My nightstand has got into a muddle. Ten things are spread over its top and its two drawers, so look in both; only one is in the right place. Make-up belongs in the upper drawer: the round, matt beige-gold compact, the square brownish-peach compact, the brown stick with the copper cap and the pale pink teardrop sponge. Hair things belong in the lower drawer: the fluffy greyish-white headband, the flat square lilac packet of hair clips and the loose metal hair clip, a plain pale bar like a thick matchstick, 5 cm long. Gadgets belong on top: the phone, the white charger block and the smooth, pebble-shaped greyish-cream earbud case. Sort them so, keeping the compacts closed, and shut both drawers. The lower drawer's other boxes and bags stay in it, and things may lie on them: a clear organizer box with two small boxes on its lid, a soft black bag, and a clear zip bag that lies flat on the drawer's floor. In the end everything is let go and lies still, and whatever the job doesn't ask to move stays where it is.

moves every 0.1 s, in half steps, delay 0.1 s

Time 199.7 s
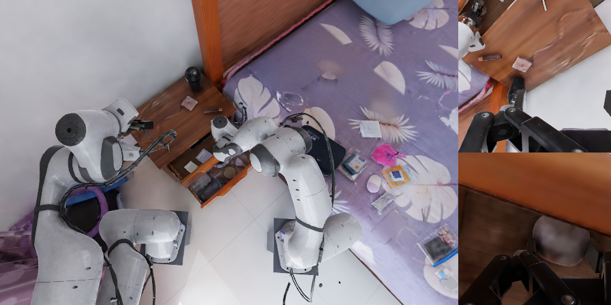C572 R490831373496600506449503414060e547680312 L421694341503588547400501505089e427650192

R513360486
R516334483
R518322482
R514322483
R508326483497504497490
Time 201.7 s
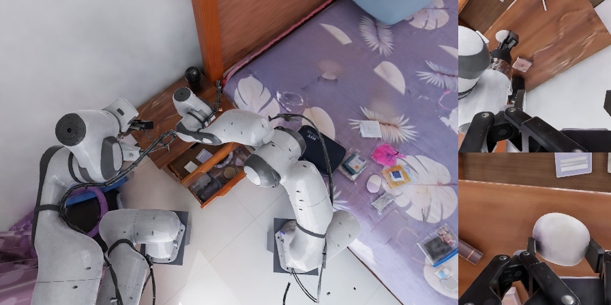C572 R456788381499600506429504430060e538672304 L421694341503588547400501505089e427650192

R479538514
R478532511
R480528510
R480524510
R482522510
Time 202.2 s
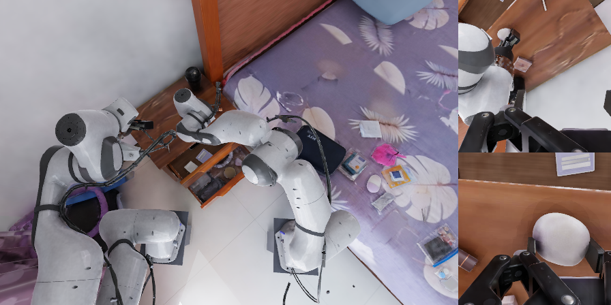C572 R456791381499600505429503430060e537675305 L421694341503588547400501505089e427650192

R484522509
R487522506
R487522506502500501529
R485520506502500501529
R485518506502500501529
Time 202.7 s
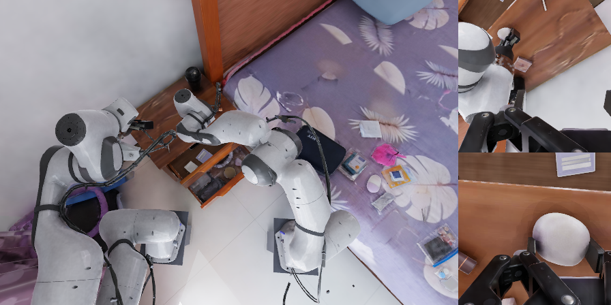C572 R456791381500600505429503430067e537676305 L421694341503588547400501505089e427650192

R485518506502500501522
R485518506502500501514
R485518506502500501505
R483516507
R483514507
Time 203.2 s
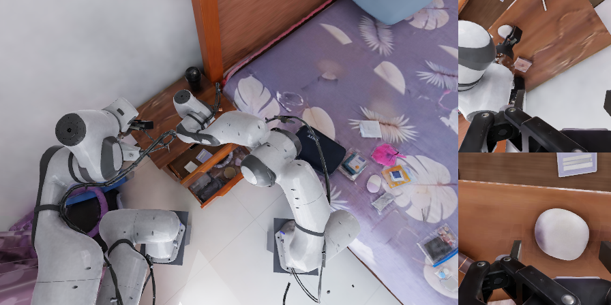C572 R456793381500600506429505430089e536677305 L421694341503588547400501505089e427650192

R487508506
R491504505
R493500506
R495500504
R495500504
